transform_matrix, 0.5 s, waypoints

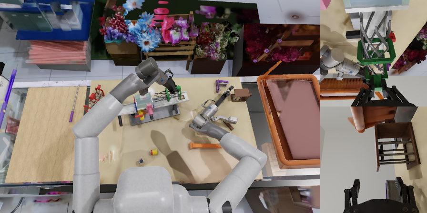R 583 -441 67, 70 -71 -2, -2 1 -100, 70. L 539 -129 201, 10 -50 -86, 98 20 0, 14. Camera 41 -40 1125, 40 -1 -92, -3 -100 -1
right matrix: -0.710 -0.017 0.704 0.583 -0.704 0.005 -0.710 -0.441 0.009 -1.000 -0.016 0.067; gripper: 0.070
left matrix: -0.173 0.979 0.105 0.539 0.842 0.202 -0.500 -0.129 -0.511 0.002 -0.860 0.201; gripper: 0.014

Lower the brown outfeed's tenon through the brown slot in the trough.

right matrix: -0.710 -0.016 0.704 0.583 -0.704 0.004 -0.710 -0.441 0.008 -1.000 -0.014 0.067
left matrix: -0.172 0.980 0.104 0.539 0.842 0.201 -0.500 -0.126 -0.511 0.001 -0.860 0.189; gripper: 0.000
